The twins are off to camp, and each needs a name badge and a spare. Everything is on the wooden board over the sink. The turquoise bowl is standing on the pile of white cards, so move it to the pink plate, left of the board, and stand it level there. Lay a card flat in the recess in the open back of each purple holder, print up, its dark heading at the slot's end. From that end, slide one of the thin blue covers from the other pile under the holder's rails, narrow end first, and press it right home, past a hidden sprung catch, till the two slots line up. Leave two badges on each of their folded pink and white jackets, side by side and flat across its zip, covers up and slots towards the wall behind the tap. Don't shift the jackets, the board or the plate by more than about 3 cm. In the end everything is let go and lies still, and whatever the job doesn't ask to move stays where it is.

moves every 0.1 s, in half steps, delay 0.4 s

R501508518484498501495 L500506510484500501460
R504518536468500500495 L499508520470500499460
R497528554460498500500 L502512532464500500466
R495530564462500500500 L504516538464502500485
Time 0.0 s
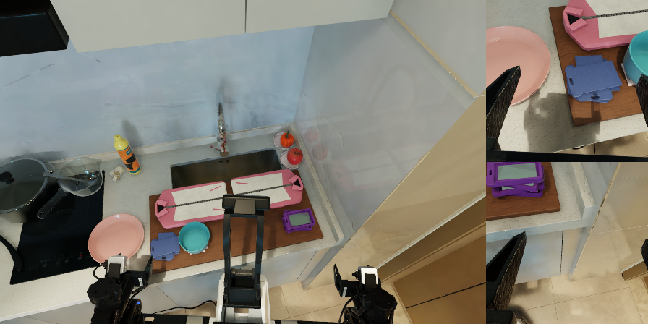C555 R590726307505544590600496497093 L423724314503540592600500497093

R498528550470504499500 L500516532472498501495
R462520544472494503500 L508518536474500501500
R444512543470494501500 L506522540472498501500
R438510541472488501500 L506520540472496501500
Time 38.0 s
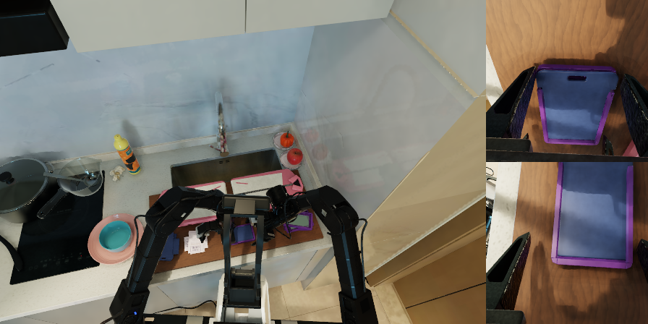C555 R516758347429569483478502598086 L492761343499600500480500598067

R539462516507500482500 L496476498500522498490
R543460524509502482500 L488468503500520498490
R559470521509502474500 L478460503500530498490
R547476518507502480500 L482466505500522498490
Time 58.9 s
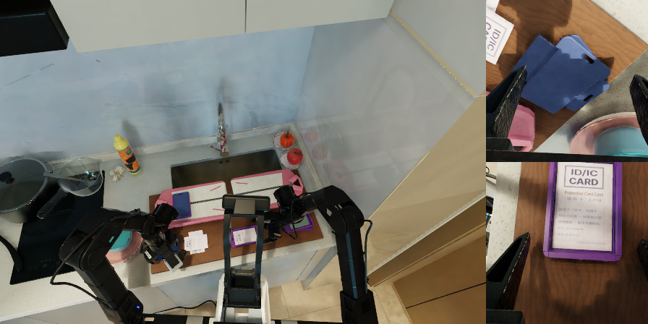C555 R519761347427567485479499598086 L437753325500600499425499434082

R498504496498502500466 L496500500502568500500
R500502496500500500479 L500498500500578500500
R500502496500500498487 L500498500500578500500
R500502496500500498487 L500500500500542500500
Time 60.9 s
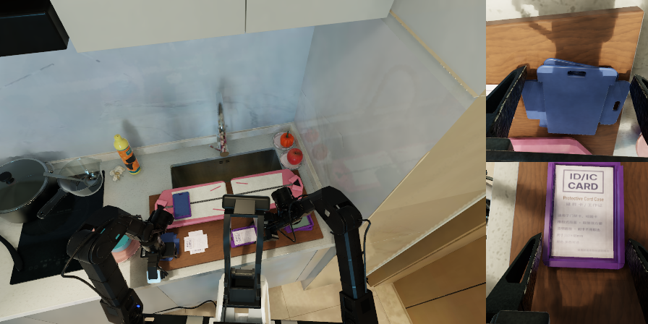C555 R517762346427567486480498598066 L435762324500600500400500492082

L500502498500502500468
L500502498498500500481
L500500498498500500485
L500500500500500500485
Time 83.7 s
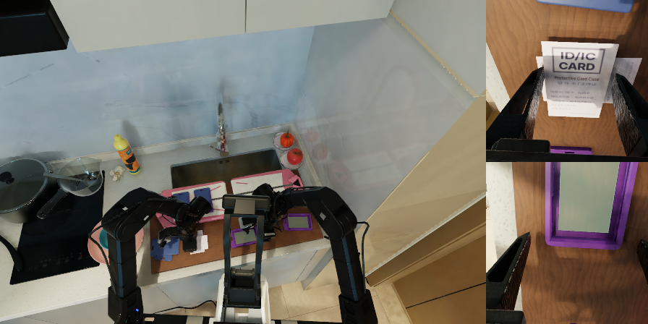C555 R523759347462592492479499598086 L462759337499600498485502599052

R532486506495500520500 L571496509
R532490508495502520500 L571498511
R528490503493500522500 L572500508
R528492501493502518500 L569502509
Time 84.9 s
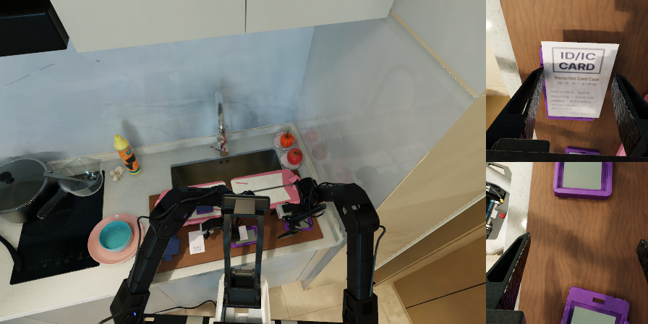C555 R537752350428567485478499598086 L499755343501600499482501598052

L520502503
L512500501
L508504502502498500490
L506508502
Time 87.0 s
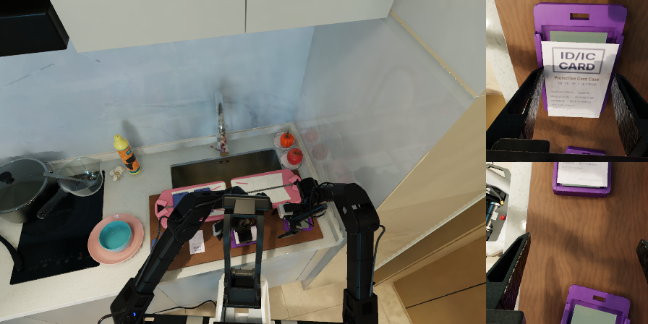C555 R538752350427567485479499598086 L507759344500600499480501598052

L498500500500498498514
L500500500500498498513
L498498500500498500509
hold
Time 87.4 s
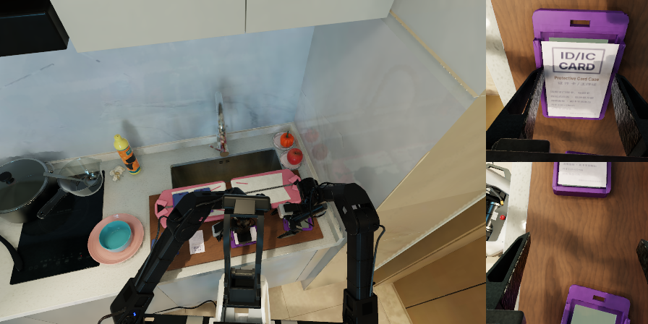C555 R538752350427567485479499598086 L506760344500600499480501598052

hold
hold
hold
hold
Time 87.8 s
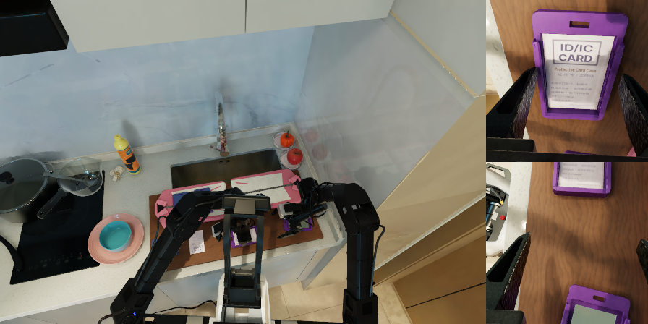C555 R538752350427567485479499598086 L506760344500600500480500598064

L490482496500502500500
L480462495500506502500
L454462494500506500519
L436474493500504498519
L428482494500500498509
L428486496502500498500
L426490492
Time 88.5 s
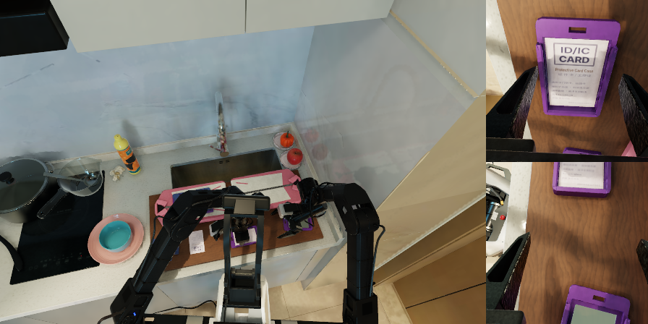C555 R538752350427567485479499598086 L502756343500600500482500598073

L421492490500502500500
L450492494
R486506497 L452492494
R474512493 L441496491500504498500
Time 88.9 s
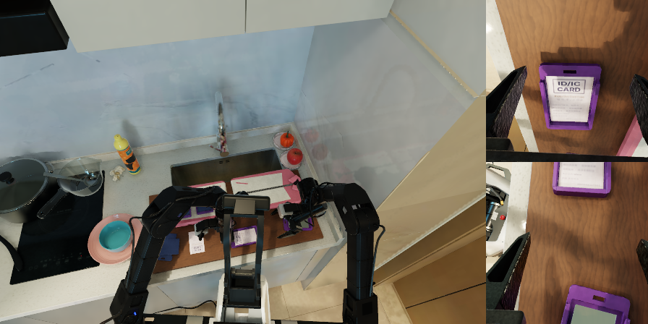C555 R538752350427567485479499598086 L488755342500600500483500599082

R467516490 L421498488
R477512489 L452496496
R471518487 L452494494502500498500
R459522488 L442498493
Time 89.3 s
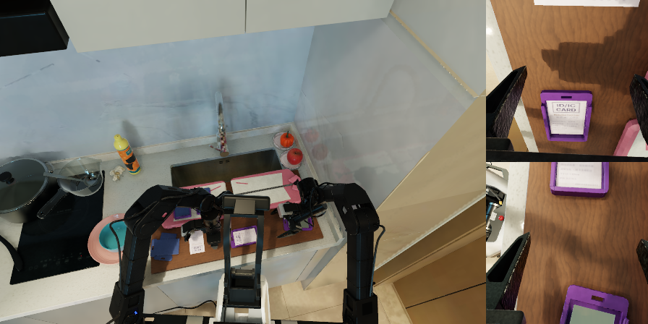C555 R536752351427566486480498598086 L477754340500600499485501599082

R447528481 L421498488500502502500
R467520486 L452496494
R471518487 L452496494
R467518490 L442498493502502498500
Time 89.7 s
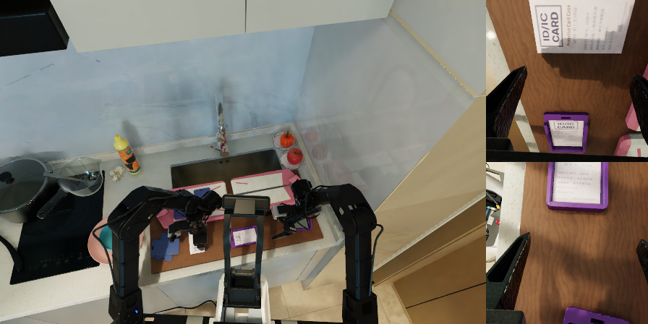C555 R530755350426566486480498598086 L466754339500600499486501599082

R461524488 L421498490500502500500
R473516487 L452496492
R484514491 L452496494
R486512495498500498500 L442498493
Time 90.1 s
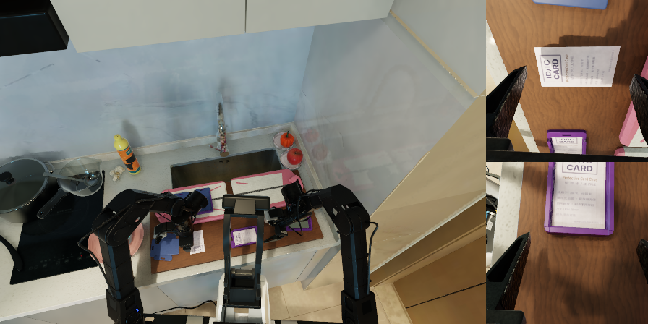C555 R522759348426566486480498598086 L453754337500600499489501599082

R482514491 L423498490502500500500
R488510493 L454498494
R494506496500500498467 L460498494
R498504500500500498467 L458498494500502500500
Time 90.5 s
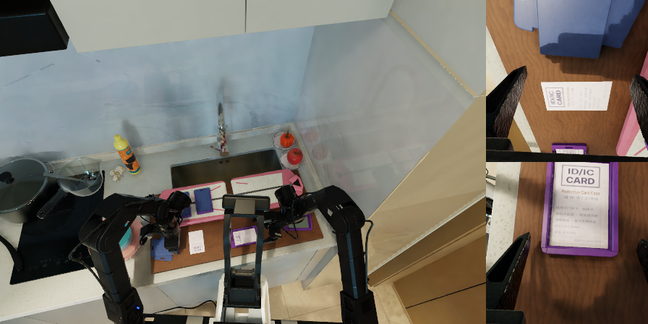C555 R519761346427566485479499598086 L442754336501600499490501600082

R496502498500500498480 L452498494
R498502498500500500487 L462498496
R498502498500500500487 L474500495
R498502500500500500487 L480500495500502500500
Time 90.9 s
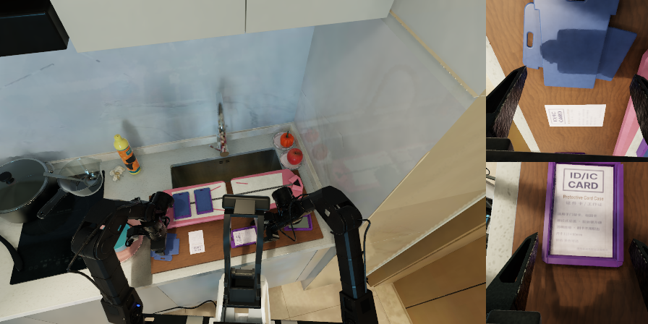C555 R518762346427567485479499598066 L434754335501600499491501600082

L482500497
L482500499
L484502499
L486502497
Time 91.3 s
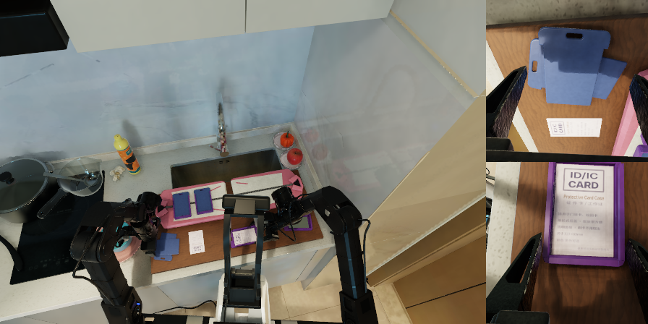C555 R518762346427567485479499598066 L428754334500600499492501600082

L486500497500502500500
L488500499
L494500498
hold
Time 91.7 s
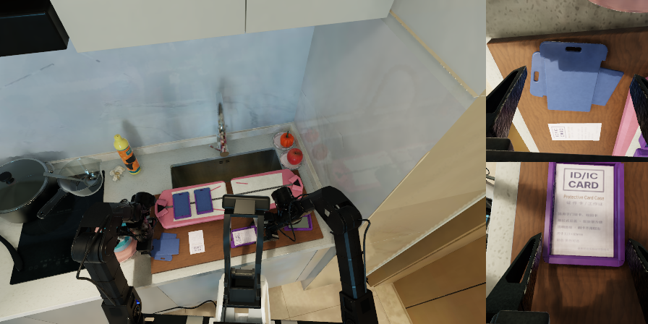C555 R517762346427567485479499598066 L424754334500600499492501600082

hold
hold
L504522498
L504544496
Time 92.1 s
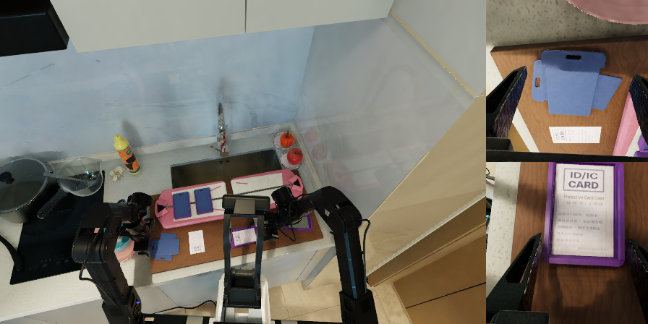C555 R517762346427567485479499598066 L423753334500600499492501600082

L506544492496504500500
L506538490494504500500
L504526496
L502520496
L502516498
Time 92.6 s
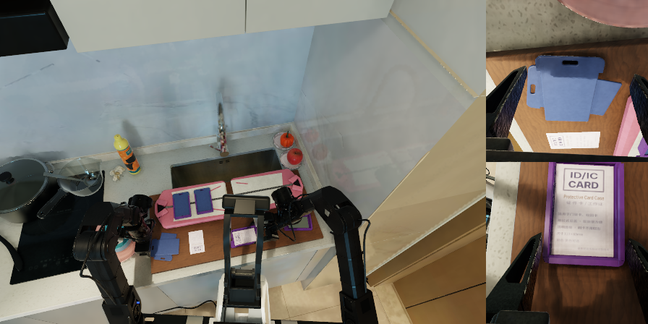C555 R517762346427567485479499598066 L423758334501600501493499600082

L502512498
L502508498
L500504498
L500504498500500500468
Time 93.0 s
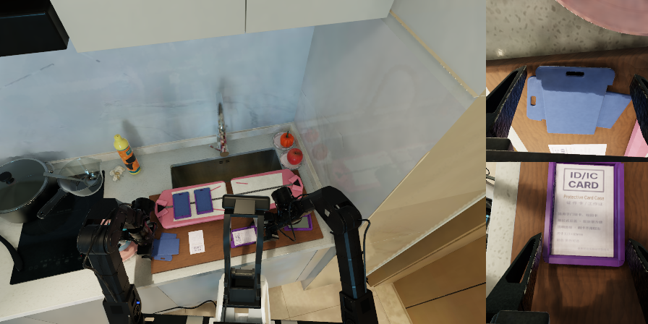C555 R517762346427567485479499598066 L424762334501600500494500600082

L500502498500500500468
L502502498500500500482
L502502498500500500485
L500502498500502500485
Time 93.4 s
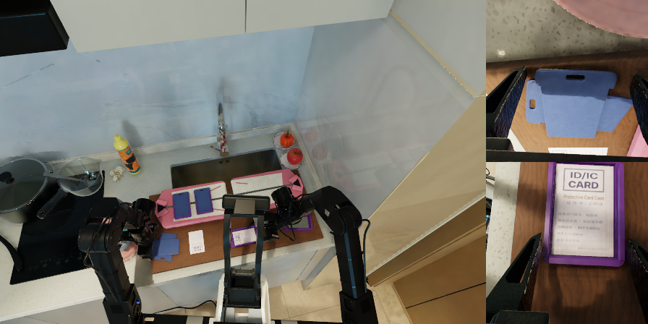C555 R517762346427567485479499598066 L424763333501600500494500600068

L500502498500502500485
hold
hold
L506480500500498502490
L510460504
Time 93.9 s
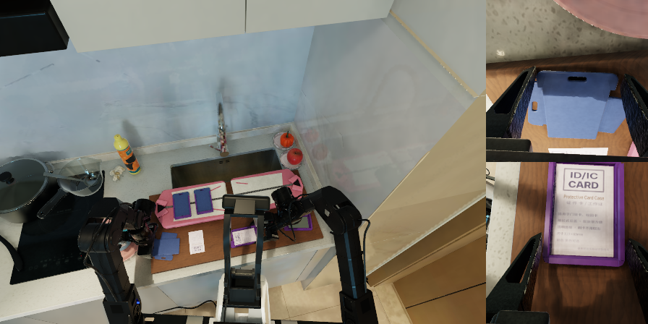C555 R517762346427567485479499598066 L424763333501600500494500600067

L536454508500496504490
L557456519506494504490
L557468513
L557482509502500500490
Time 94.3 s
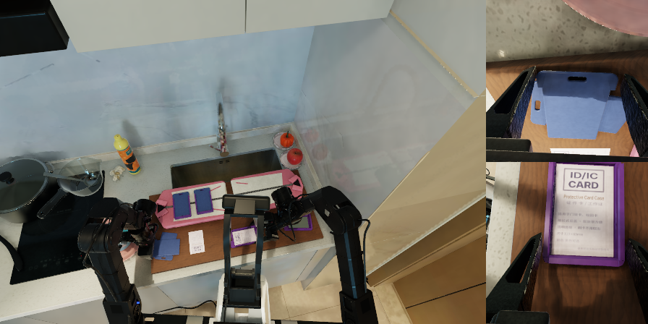C555 R517762346427567485479499598066 L425761331500600496493504600067

L567490509500496504490
L571494509
L572498508500502502490
L572500508500498502490
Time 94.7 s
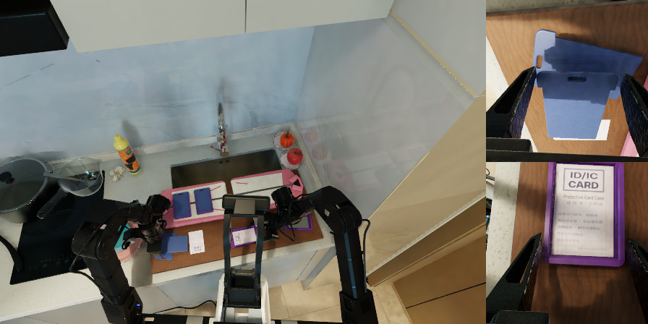C555 R517762346427567485479499598066 L435755334497600499488500599067

L571500509498500502490
L570500507498500502490
L571502509498498502490
L566502507
